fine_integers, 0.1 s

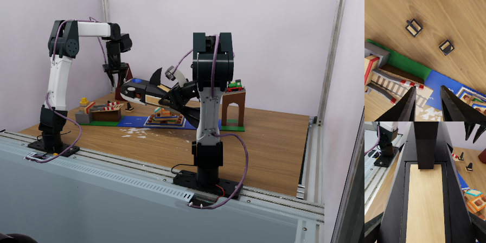R 207 -64 181, -1 92 -39, 99 6 13, 63. L 389 286 155, 12 8 -99, 73 -68 4, 28. Camera -722 -550 503, 85 38 -37, 41 -91 0
20687,-6429,18124,-13965,-16257,-10748,6291,38936,28562,15479,-28479,-12492,-2255,2814

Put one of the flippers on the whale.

20669,-6423,18140,-13951,-16252,-10746,5092,40088,31305,12852,-23772,-16758,-3155,2765
